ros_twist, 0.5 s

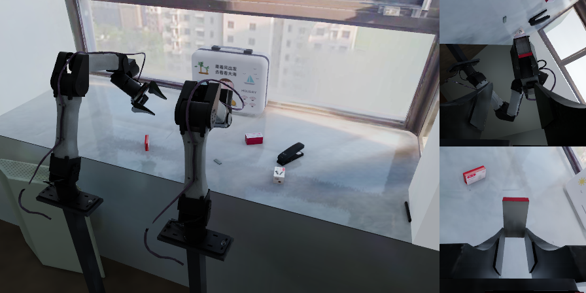R 404 -46 128, 37 87 -34, 91 -25 35, 33. L 382 96 195, 11 -80 -59, 79 -29 54, 70. Camera -645 -562 794, 78 31 -55, 37 -93 0

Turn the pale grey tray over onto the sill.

right_twist: {linear: {x: 0.006, y: 0.006, z: 0.004}, angular: {x: 0.03, y: -0.06, z: 0.03}}
right_gripper: {position: 0.030}
left_twist: {linear: {x: 0.017, y: -0.040, z: -0.019}, angular: {x: -0.05, y: 0.06, z: 0.03}}
left_gripper: {position: 0.070}
